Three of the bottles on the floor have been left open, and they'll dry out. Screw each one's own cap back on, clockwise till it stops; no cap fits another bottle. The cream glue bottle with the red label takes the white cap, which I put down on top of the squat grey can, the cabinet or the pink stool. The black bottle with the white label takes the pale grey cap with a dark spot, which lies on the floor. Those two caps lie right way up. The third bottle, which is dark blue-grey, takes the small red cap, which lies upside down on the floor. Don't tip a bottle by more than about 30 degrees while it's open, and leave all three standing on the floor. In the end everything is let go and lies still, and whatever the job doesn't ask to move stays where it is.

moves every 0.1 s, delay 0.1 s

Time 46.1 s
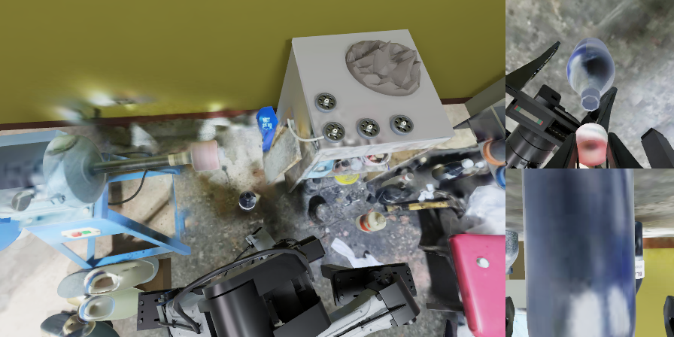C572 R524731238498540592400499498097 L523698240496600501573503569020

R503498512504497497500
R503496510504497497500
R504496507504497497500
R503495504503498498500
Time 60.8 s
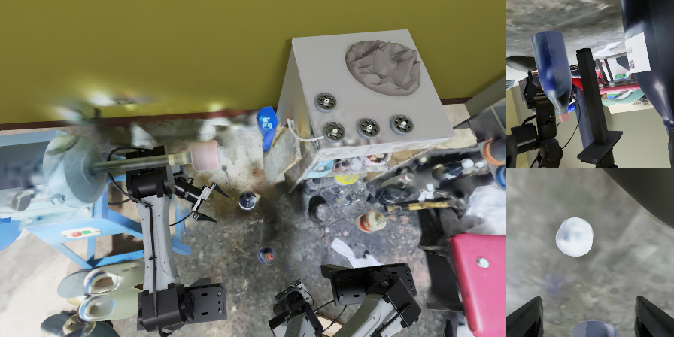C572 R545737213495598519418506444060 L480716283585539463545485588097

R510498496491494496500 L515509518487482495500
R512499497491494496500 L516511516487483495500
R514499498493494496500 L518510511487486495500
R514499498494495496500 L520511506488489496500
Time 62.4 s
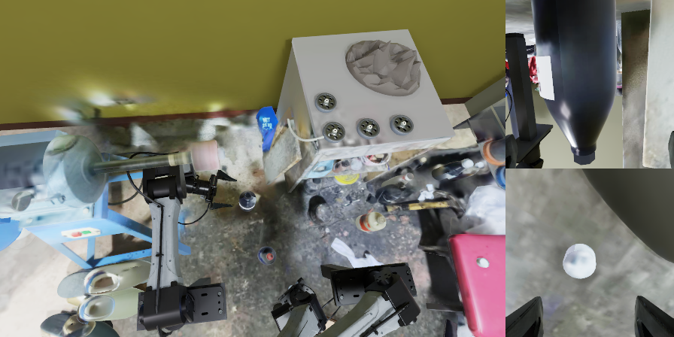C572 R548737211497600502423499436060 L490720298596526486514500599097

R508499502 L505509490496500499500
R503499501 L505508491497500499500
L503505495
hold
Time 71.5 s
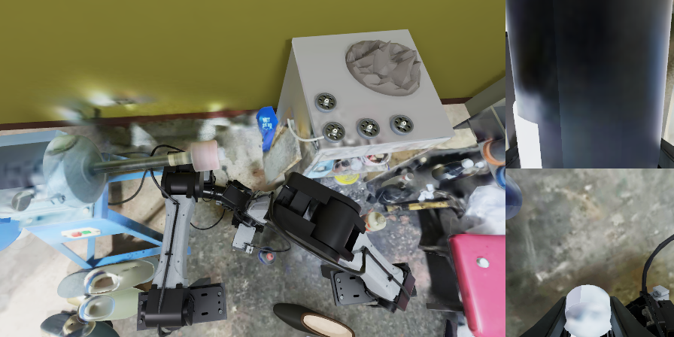C572 R504709267484598488404488524027 L505725293596524485514504599067

R498470538507502499490
R499470536506502496490
R499470539507503496490
R497470539508503498490
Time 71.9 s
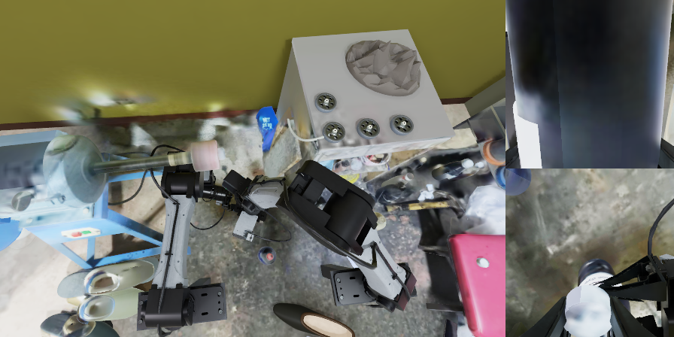C572 R507703275490599490404494529027 L505725293596524485514504599067

R496476530507501500490
R495481527507501499490
R495485525507500498490
R495487525507501497490
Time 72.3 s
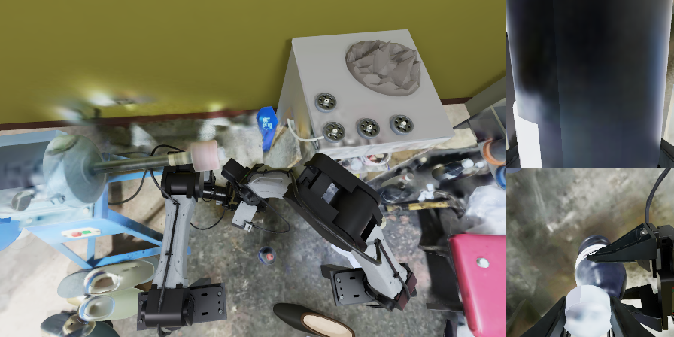C572 R507698282494600494405496532027 L505725293596524485514504599067

R497491522506501497490
R500495519504501497490
R502498517503501496490
R503501515503502496490
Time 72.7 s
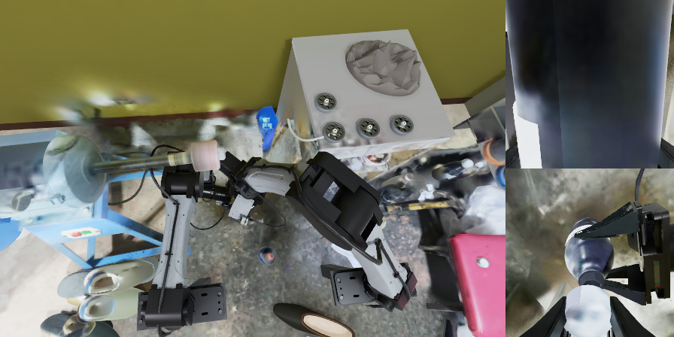C572 R505695287496600499406496533027 L505725293596524485514504599067

R503503514503502495490
R504504510502501496490
R503503509501501497490
R503502506
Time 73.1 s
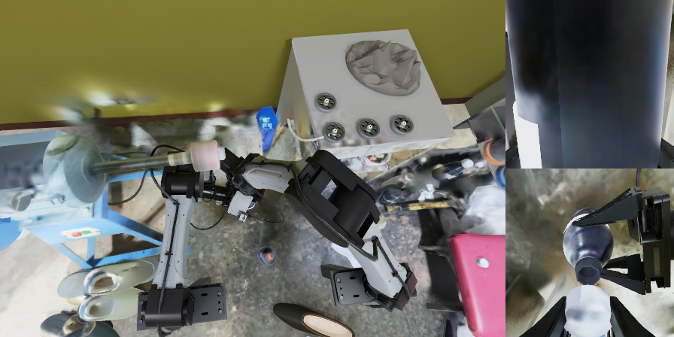C572 R505695290499600501406498533027 L505725293596524485514504599067

R502502506
R502503505
R502503504
R502502503
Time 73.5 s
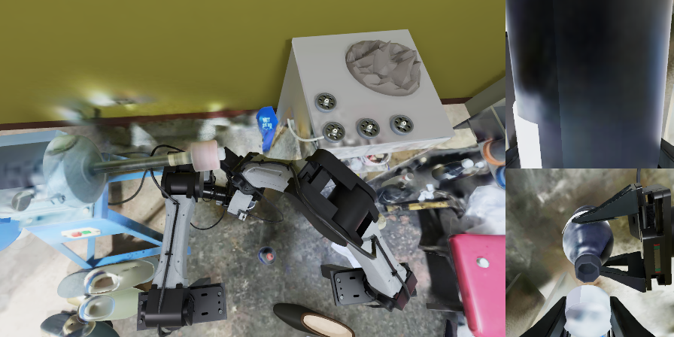C572 R505695291499600501406499534027 L505725293596524485514504599067

R502501502
hold
hold
hold
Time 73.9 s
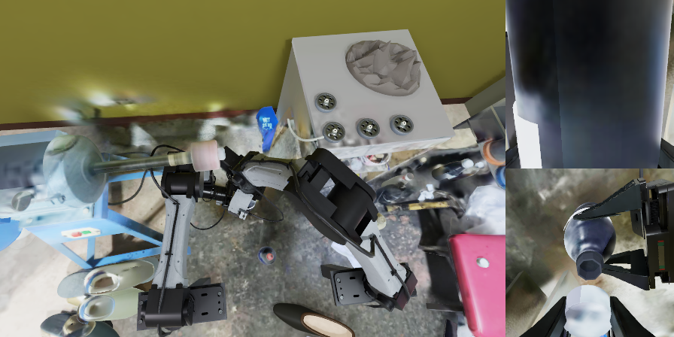C572 R506696292500600502406500534027 L505725293596524485514504599067

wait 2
R499504499
R499509500500501500490
R500514499
R499516500
R498515501
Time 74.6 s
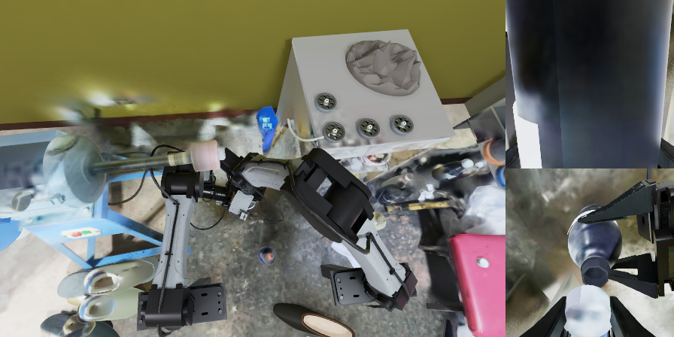C572 R507699291502600500406502534027 L505725293596524485514504599067

R497514501
R496511502
R496508502
R501512498500502500490
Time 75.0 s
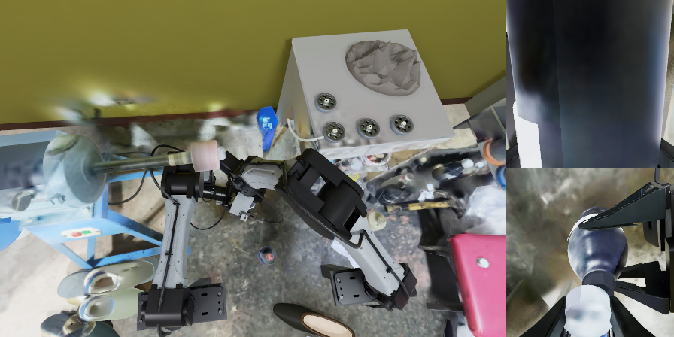C572 R507703291503600500406503534027 L505725293596524485514504599067

R506516494499502499490
R506516494
R512521489497501496490
R516524486496501495490
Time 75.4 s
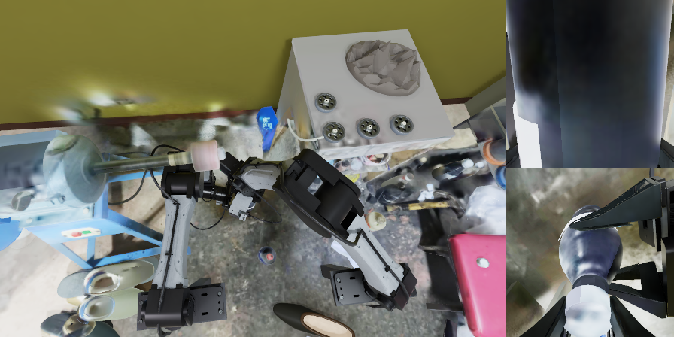C572 R506706292501600502406500535027 L505725293596524485514504599067

R518525483495501494490
R520524482495501494490
R522526480494501493490
R524529479494501493490
R525531477493501492490
R527533476493501492490
R527532476494513491490
R527532476494525491490
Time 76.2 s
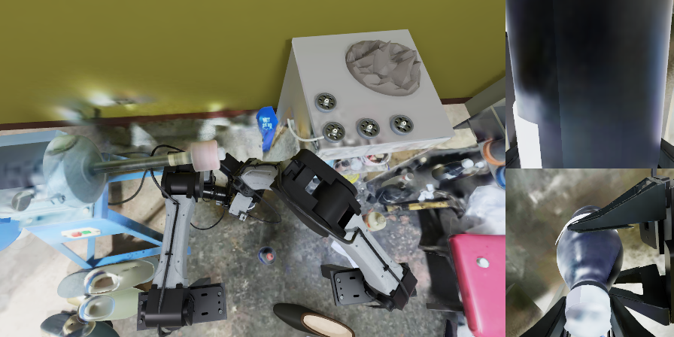C572 R506707292501600502407500536027 L505725293596524485514504599067

R528531475495545490490
R527531475495560490490
R527531476496571490490
R526530476497577490490
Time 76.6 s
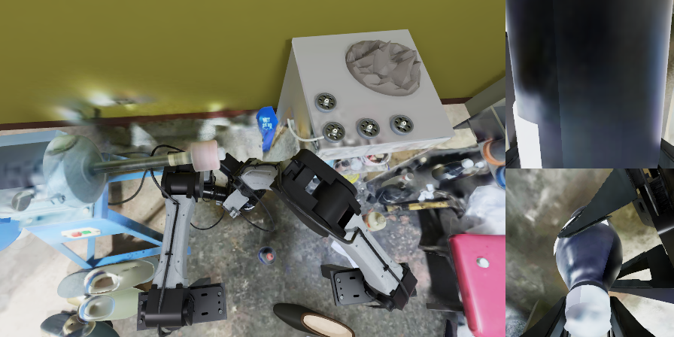C572 R505707291502600502428500569027 L505725293596524485514504599067

R527530476497579490490
R527530476497580490490
R526528476497580490490
R526527477497580490490
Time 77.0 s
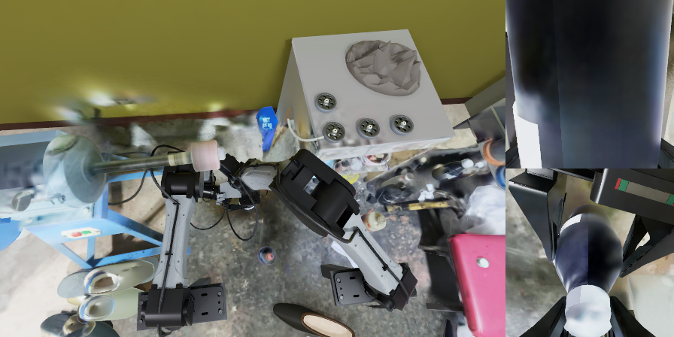C572 R502709290503600501495499600027 L505725293596524485514504599067

R525526477497580491490
R525526477497580491490
R525524477497581490490
R526525477498592490490
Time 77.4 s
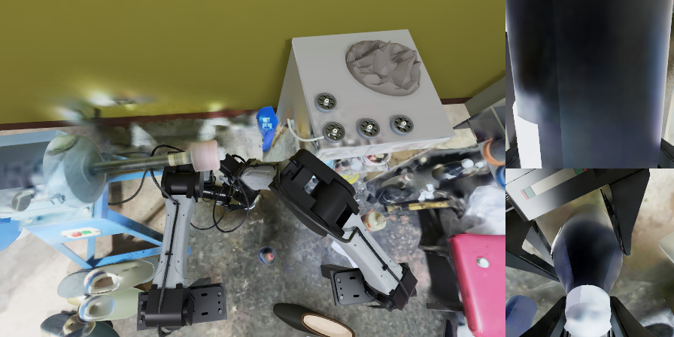C572 R501709291504600499552499585027 L505725293596524485514504599067

R526526478499607490490
R526528478499604490490
R526527478499602489490
R500500500500500500490
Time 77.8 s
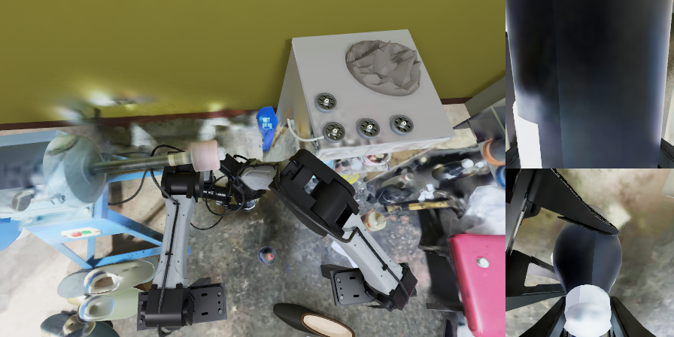C572 R499709292504600497595498532027 L505725293596524485514503599067

R500500500500500500490
R500501500500496500490
hold
hold
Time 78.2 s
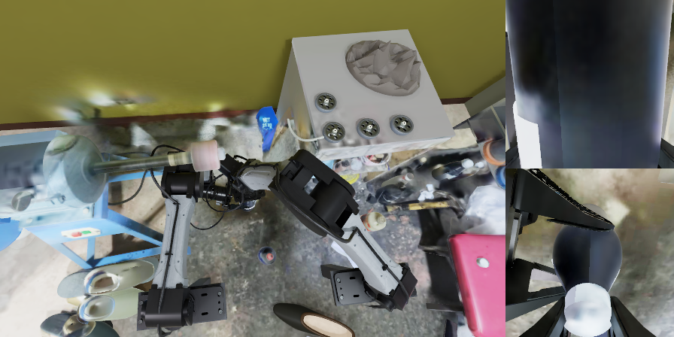C572 R499709293503600496597498524027 L505725293596524485514503599067

R500498501500497500490
R500495500500493500490
R500495501501494500490
R500496501501495500490
R500496500501509500490
R500496500501522500490
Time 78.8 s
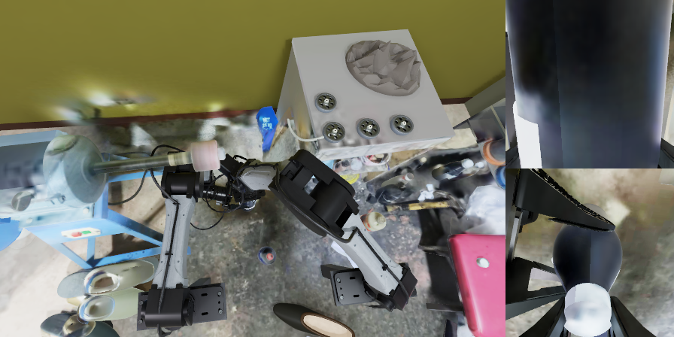C572 R499709292503600496597498526027 L505725293596524485514503599067

R500496500501521500490
R500496500501517500490
R500496500501514500490
R500496500501514500490
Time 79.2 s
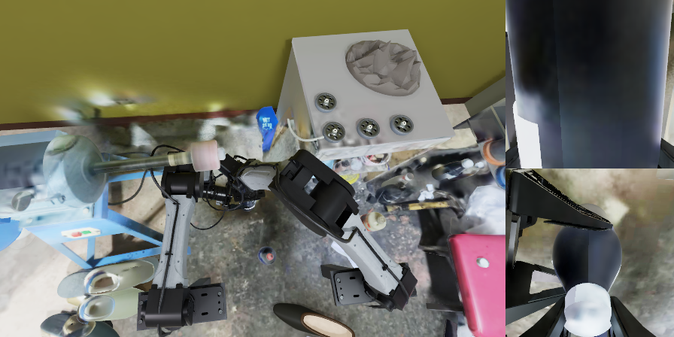C572 R499709293504600496598497520027 L505725293596524485514503599067

R500496500501514500490
R500496500501514500490
R500496501501514500490
R500496501500513500490
R500496501500511500490
R500496501500509500490
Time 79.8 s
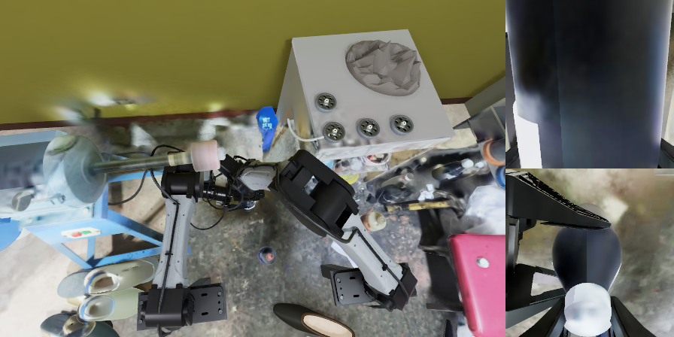C572 R499709293504600496599497514027 L505725293596524485514503599067

R500496501501506500490
R500496501
R500496501
R500496501
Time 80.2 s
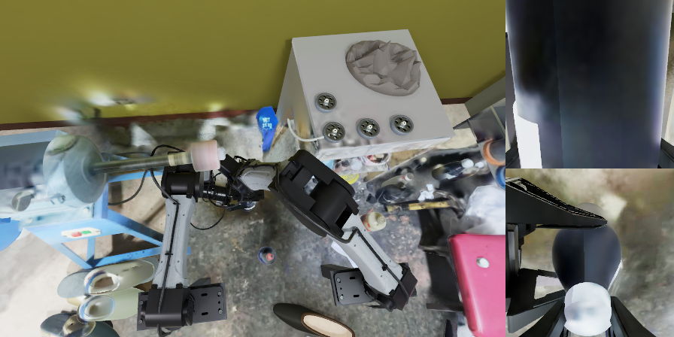C572 R499709293503600496600497506027 L505725293596524485514503599067

R501497501
R501496501
R501497501501497500528 L500500500500500500532
R500497501500497500528 L500500500500500500532
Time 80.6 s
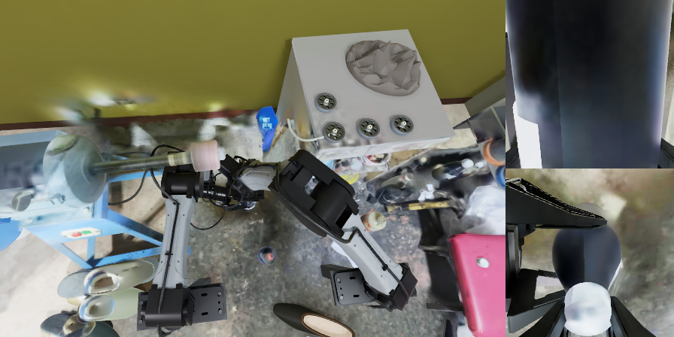C572 R499709293503600496600497505029 L505725293596524485515503599069

R500497502500497500523 L500500500500500500526
R498502501500494501500
R499504499499494501500 L501498501
R498504499499495501500 L501498501
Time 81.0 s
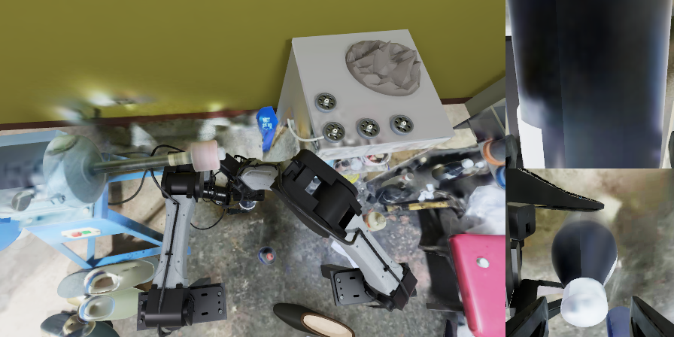C572 R500707294504600497600496503054 L505726293595525484515503599097

R499495499499496500500 L486495503
R498486499499497501500 L471492505
R497485500 L473496505504499499500
R504478494499497502500 L470498505509500500500
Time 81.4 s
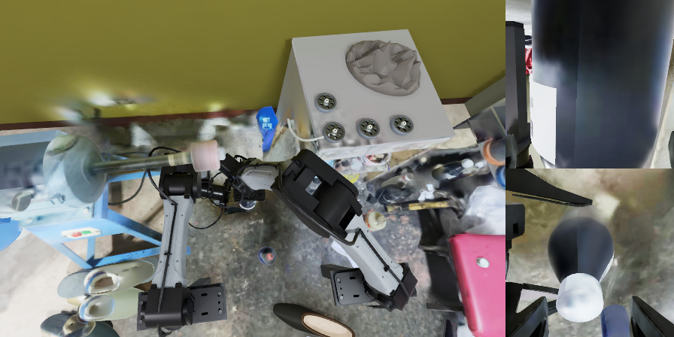C572 R500706293505600497600495506054 L501723294596523484514510599097

R516476484497495501500 L472495502507503501500
R520480480496494500500 L475495501506503501500
R523485477495493500500 L480498501507503501500
R527491474495493500500 L487499498505503501500
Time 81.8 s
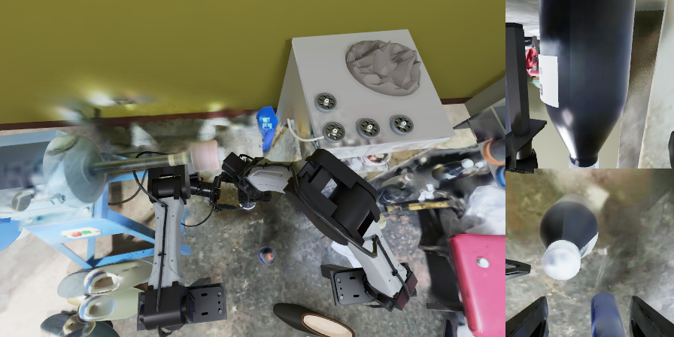C572 R505698290505600496599495510054 L493720296596524485513507599097

R531494470494492500500 L491499497504503500500
R520496480496494502500 L493499496502502500500
R518496481496493503500 L493500498
R521496479496493503500 L494500498
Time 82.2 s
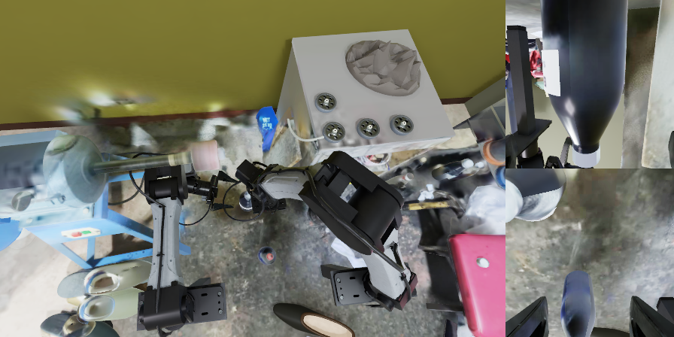C572 R516696282509599492598493516054 L491719296596524484515504599097

R529496473495492502500 L494499499
R520497480496494502500 L495499498
R520498481496493502500 L495500498
R523498480496493503500 L495499498501501501500
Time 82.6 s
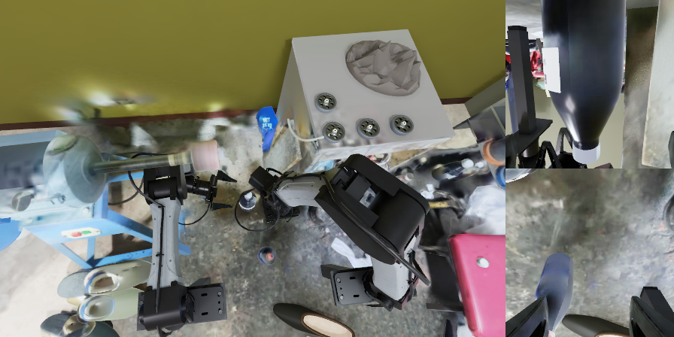C572 R525695275510599489597493523054 L490719297596524484515504599097

R531498476495492502500 L495499498
R522498482496494502500 L495499499
R522499484496494503505 L495498499
R525499483496493503505 L495497500
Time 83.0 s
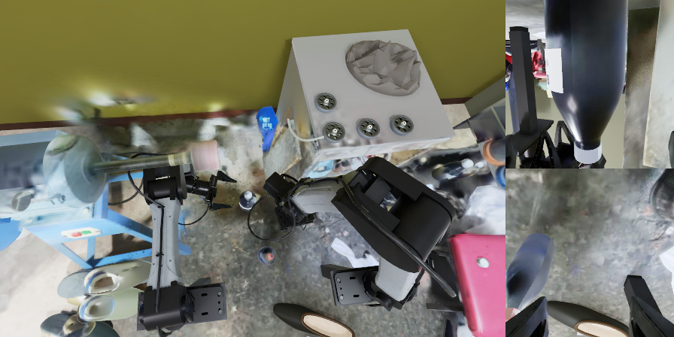C572 R535693269511598486596493528055 L490719296596525484516504599097

R534499479494493502500 L495497500
R523500485495494502500 L496497500
R524500490496494503500 L496497500
R528499492496494504500 L496496501
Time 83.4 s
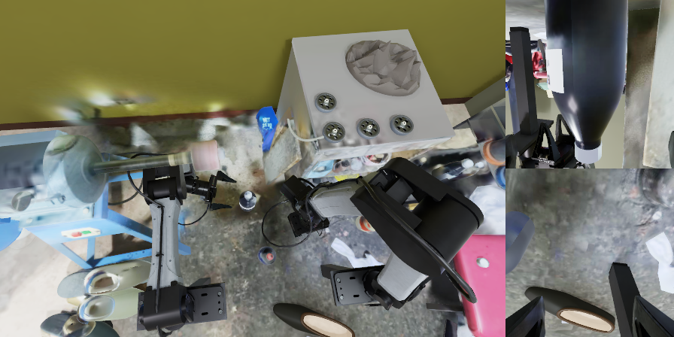C572 R546693264512598482595494532058 L489719296595525484516504599097

R537499491495494503500 L496496501
R525500493497493503500 L498496501
R525500497497493503500 L499497502
R530500500498494504500 L500496502
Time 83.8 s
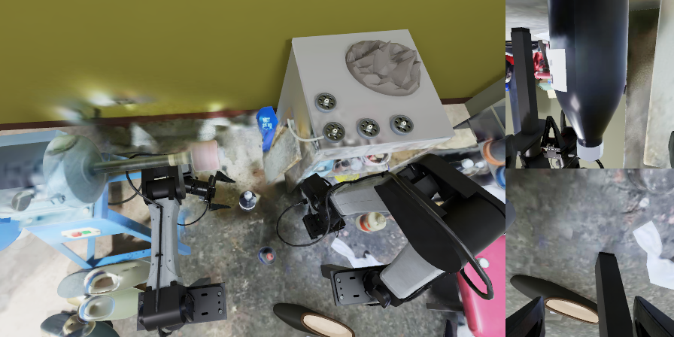C572 R557692262510597478594498534058 L489719296595525484516504599097

R539499501497495503500 L500496503
R528500500498493502500 L500496503
R528500501498492502500 L499496504
R533500501498493502500 L499496504
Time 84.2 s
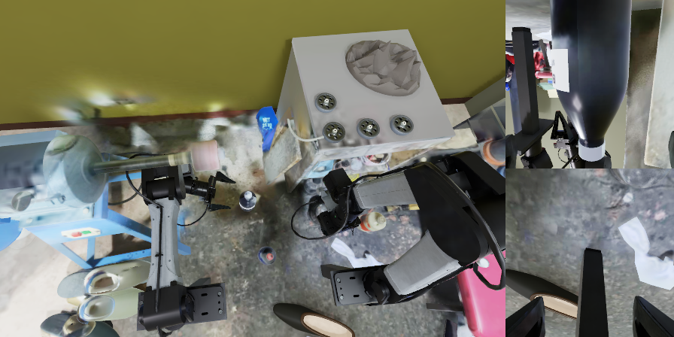C572 R567691264507597477594501534058 L489719296595525483516504599097

R541499501497495502500 L499497504
R529499499498493502500 L499498504
R529499498498492502500 L500499502
R533498500498493502500 L500499502
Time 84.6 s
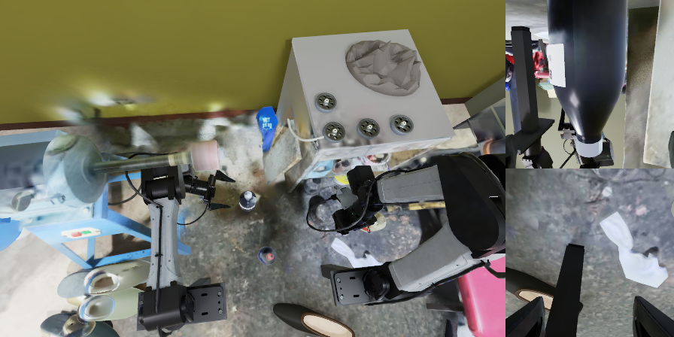C572 R579691265506597476594503534058 L489718296595525483516504599097

R540498500498495502500 L500499502
R529499503499494502500
R530498507501493502500
R534498506501493503500
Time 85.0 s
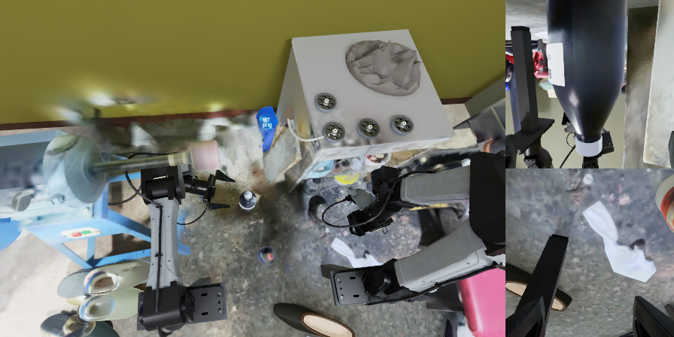C572 R590690264504596474594505534058 L488718296595525483516504599097

R542497504501495503500
R530498505501494502500
R530499504501493502500 L500500502500500501500
R534499501500494503500
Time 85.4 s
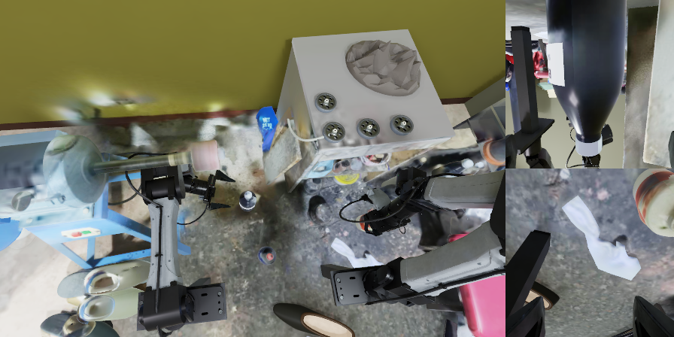C572 R601689264503597475594506534058 L488718297595525483516503599097

R542498501501495503500
R530500501500494502500
R528502498500493503500 L501502498
R531503494499494504500 L501501498
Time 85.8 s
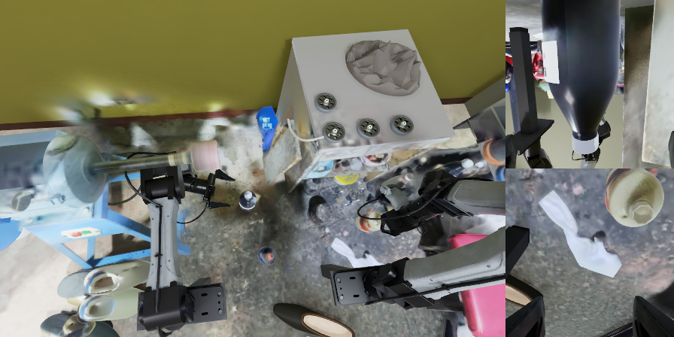C572 R614687264503597478593505535058 L488718298595526484516502599097

R539502494500496504500 L501501498
R528503497500495503500 L501501498
R528503496501494504500 L502501498
R530503494501495504500 L502501498
